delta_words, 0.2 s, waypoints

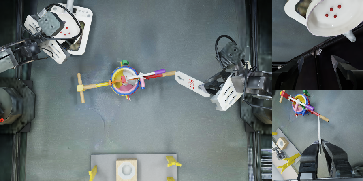R 194 656 56, -56 82 12, 67 36 65, 4. L -209 713 236, 49 68 55, -66 -12 74, 51. Camera 849, 0 100 7, 100 0 0

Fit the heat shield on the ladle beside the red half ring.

R right 2 down 9 away 28 tipnear 13 cw 11 tipright 15 close 4 L left 34 down 1 away 40 tipnear 9 ccw 21 tipleft 1 close 1
